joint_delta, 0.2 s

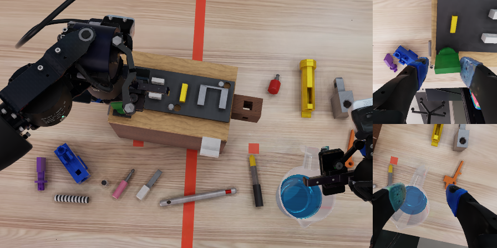R joints -11 33 9 120 34 3 -77, 261 -222 180, 48 7 -87, 22 -98 4, 48. L joints -61 -29 69 76 -65 37 86, 325 119 159, 1 1 -100, -8 -100 -1, 37. Camera 128 1 819, 24 1 -97, 6 -100 0

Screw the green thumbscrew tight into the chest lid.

R500500500500500500500501 L501504496504505530507496
